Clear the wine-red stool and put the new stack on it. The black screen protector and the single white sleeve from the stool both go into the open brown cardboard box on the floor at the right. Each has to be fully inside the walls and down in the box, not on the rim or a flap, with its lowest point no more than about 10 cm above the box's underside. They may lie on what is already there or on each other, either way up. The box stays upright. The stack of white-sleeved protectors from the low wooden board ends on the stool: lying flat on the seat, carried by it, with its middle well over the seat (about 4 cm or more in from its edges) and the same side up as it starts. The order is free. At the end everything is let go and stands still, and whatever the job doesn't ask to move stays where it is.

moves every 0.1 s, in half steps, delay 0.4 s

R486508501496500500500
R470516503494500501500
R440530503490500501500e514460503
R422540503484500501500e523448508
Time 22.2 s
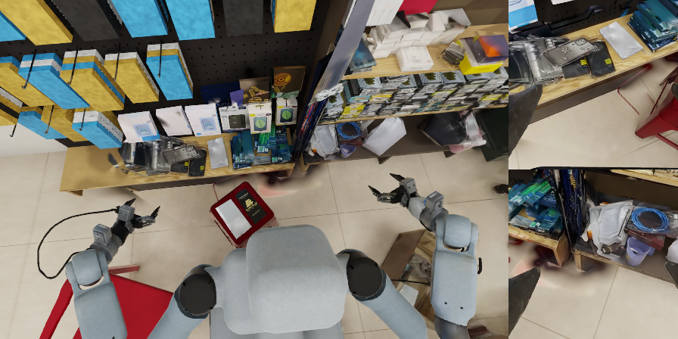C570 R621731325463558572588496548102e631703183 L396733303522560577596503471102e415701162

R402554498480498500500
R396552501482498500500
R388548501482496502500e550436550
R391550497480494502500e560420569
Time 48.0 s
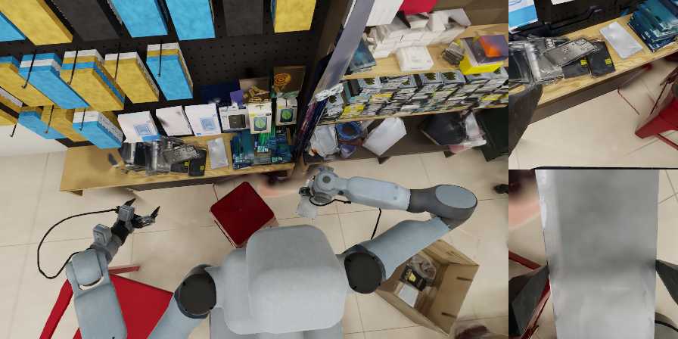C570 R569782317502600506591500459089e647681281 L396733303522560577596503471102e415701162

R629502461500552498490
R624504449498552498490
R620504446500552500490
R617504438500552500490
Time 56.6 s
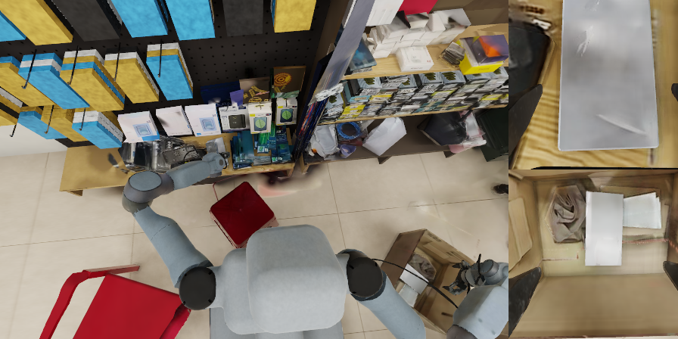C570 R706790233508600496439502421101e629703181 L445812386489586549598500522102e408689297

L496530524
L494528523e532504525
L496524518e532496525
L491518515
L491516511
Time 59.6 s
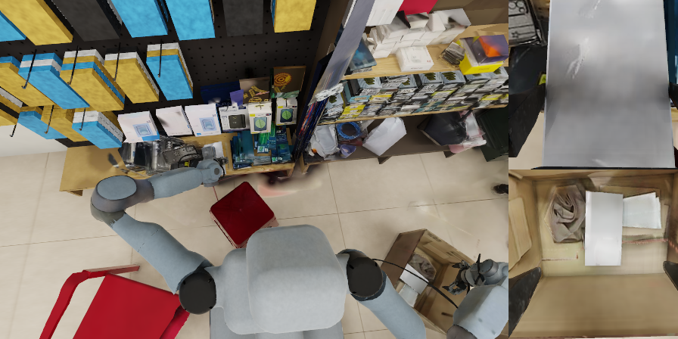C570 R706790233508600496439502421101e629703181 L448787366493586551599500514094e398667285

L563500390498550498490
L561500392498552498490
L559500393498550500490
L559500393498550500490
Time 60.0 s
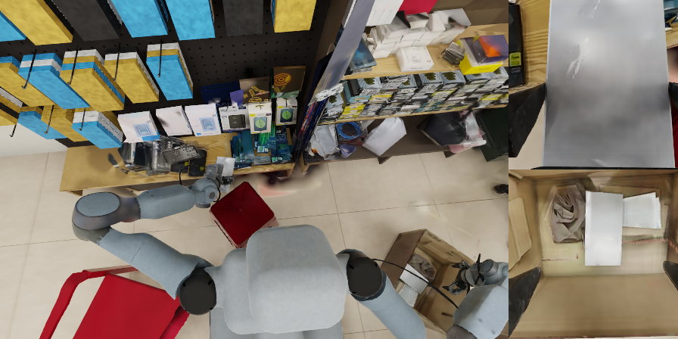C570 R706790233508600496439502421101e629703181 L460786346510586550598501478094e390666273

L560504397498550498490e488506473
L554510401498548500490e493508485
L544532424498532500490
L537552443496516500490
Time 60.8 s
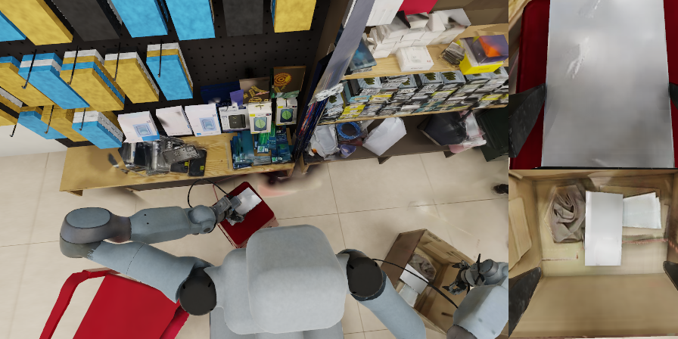C570 R706790233508600496439502421101e629703181 L482790308539586533564501423094e385667265

L500510502500500500514
L500504504500500500508
L500500504500500500506
hold
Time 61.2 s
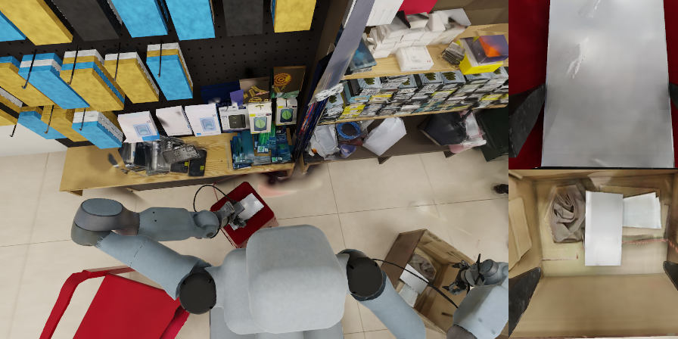C570 R706790233508600496439502421101e629703181 L484797305540586532563500422094e388671272

hold
hold
hold
hold
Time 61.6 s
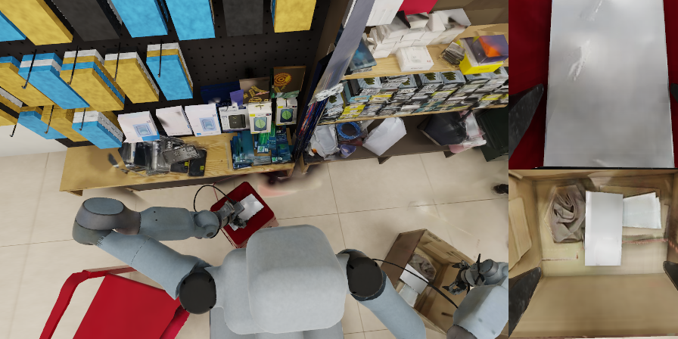C570 R706790233508600496439502421101e629703181 L484797305540586532563500422100e388671272

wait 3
L500484500
L500468500
L494438502
L484420503
L467422513
L453436518e465496370
L457456518e476506400
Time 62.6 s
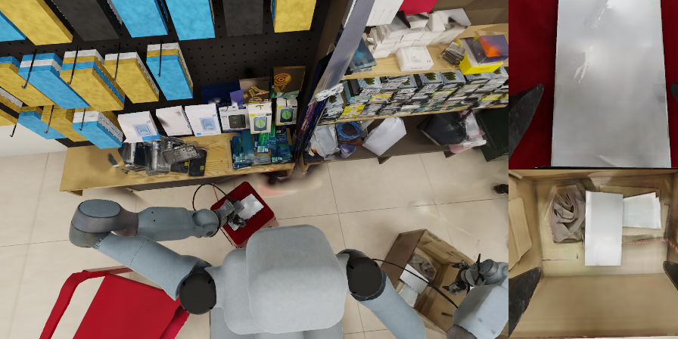C570 R706790233508600496439502421101e629703181 L483793306539587531562500422100e387669268

L473470514
L487486507
L496494502
hold
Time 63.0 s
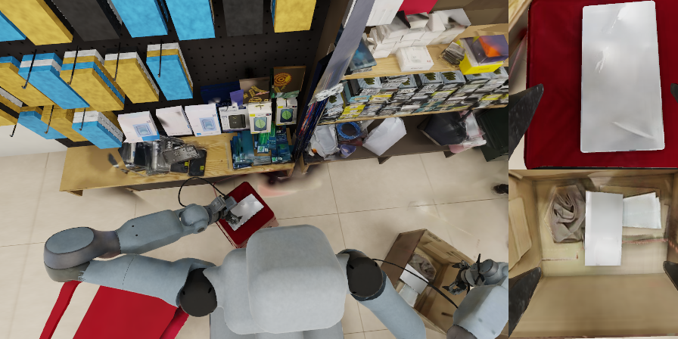C570 R706790233508600496439502421101e629703181 L476780307540587531562499422100e381665249

hold
hold
hold
hold
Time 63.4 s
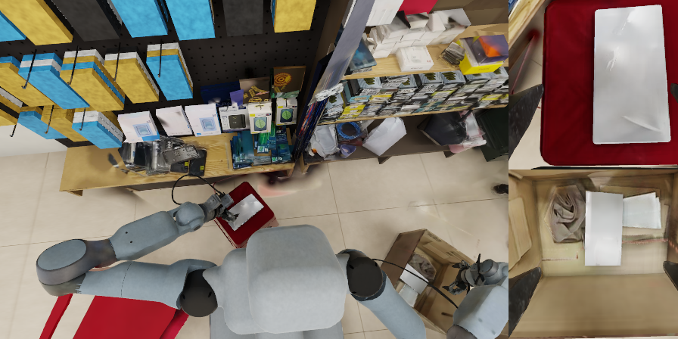C570 R706790233508600496439502421101e629703181 L474777308539586532563500422100e379665242

hold
hold
hold
hold
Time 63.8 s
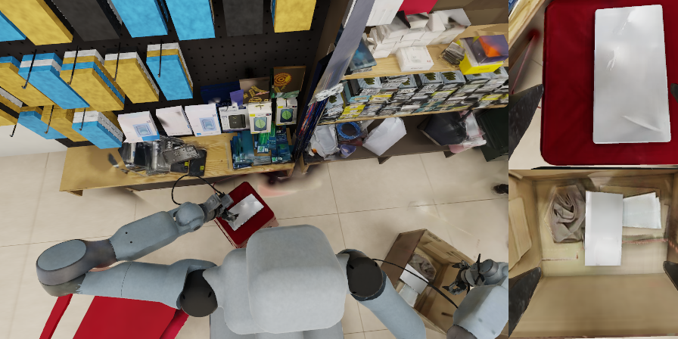C570 R706790233508600496439502421101e629703181 L474777308539586532563500422100e379666242

hold
hold
hold
hold
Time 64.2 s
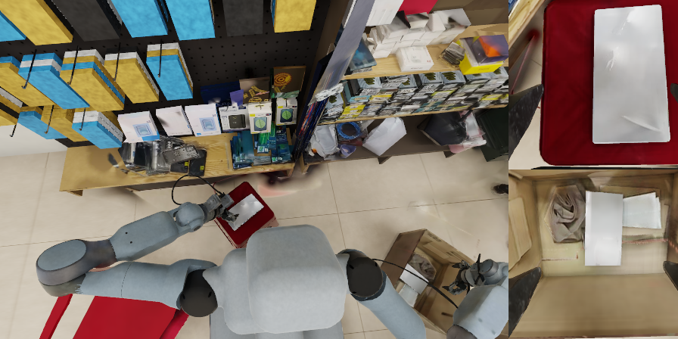C570 R706790233508600496439502421101e629703181 L474777308540586532563500422100e379666242

hold
hold
hold
hold
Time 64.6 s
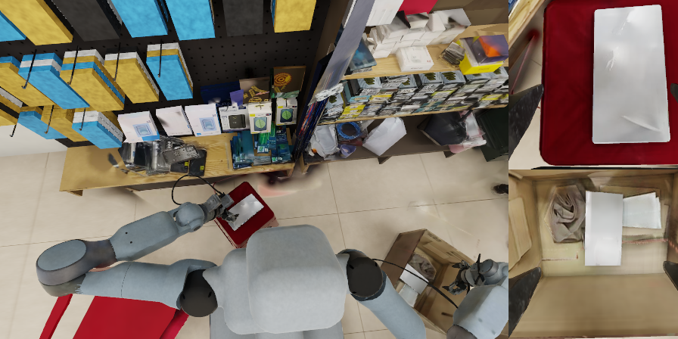C570 R706790233508600496439502421101e629703181 L474777308540586532563500422100e379666242

done
